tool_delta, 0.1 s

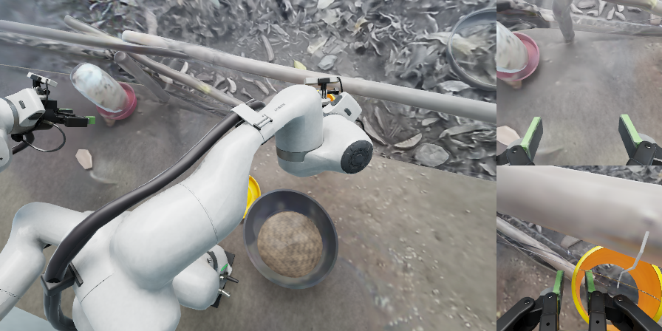R 59 702 367, -21 70 69, 98 17 13, 30. L -647 649 366, 16 89 42, 94 0 -35, 91. Camera 1031, -15 95 26, 99 16 0

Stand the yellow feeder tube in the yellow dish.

R500500500500500500470 L500500500
